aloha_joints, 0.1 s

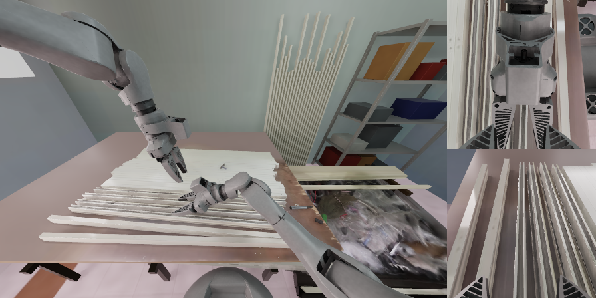R joints -38 -14 -39 -113 -7 -43 55, 398 236 120, 7 86 -50, 100 -8 0, 60. L joints -111 52 153 -126 -61 35 -58, 394 183 321, 0 -21 -98, -100 5 -1, 40. Base. Camera 52 26 652, 84 0 -54, 0 -100 0
[-1.942, 0.905, 2.670, -2.193, -1.068, 0.611, -1.010, 0.34, -0.663, -0.239, -0.678, -1.972, -0.124, -0.755, 0.964, 0.50, 0.000, 0.000, 0.000]

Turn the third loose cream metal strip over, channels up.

[-1.942, 0.905, 2.670, -2.193, -1.068, 0.611, -1.010, 0.35, -0.663, -0.242, -0.675, -1.978, -0.123, -0.759, 0.967, 0.51, 0.000, 0.000, 0.000]
